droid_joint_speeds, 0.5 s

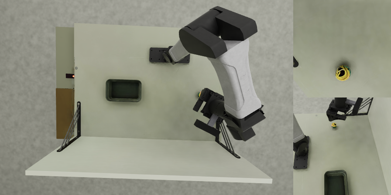R joints 35 92 70 -69 0 60, 182 175 103, -2 -1 -100, -42 -91 1, 74. Camera 154 -112 717, 8 1 -100, -4 100 1

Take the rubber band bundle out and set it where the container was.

done
